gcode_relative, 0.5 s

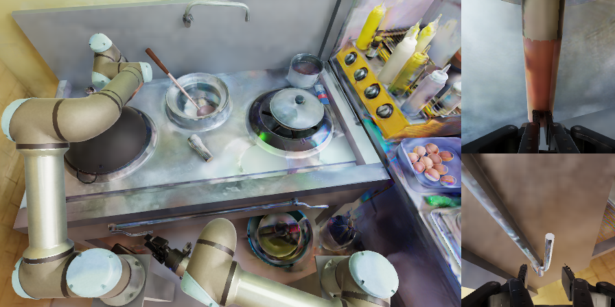R 153 344 -117, 51 86 -1, -35 20 -91, 44. L 896 492 63, 37 -7 -93, 21 98 1, 8. Camera -86 13 944, 53 0 -85, 0 -100 1

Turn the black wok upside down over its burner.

T2 G91 G1 X-3.1 Y0.2 Z21.8 A0.0 B-0.1 C0.0 S60.3
